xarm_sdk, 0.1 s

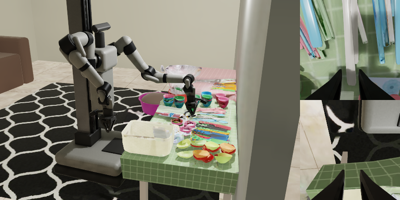R 168 -282 79, 0 -1 -100, 1 100 -1, 21. L 532 251 19, 16 -1 -99, -3 -100 1, 23. Camera 910 -1657 821, -32 88 -34, 94 34 0
right.set_servo_cartesian([167.6, -281.9, 78.6, -179.6, 0.1, 179.2])
right.set_gripper_position(198)
left.set_servo_cartesian([532.0, 251.0, 19.0, 179.5, -8.9, -1.8])
left.set_gripper_position(221)

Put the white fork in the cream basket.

right.set_servo_cartesian([167.8, -281.9, 78.6, -179.6, 0.2, 179.2])
right.set_gripper_position(197)
left.set_servo_cartesian([532.1, 252.3, 18.5, 179.5, -9.0, -1.4])
left.set_gripper_position(165)
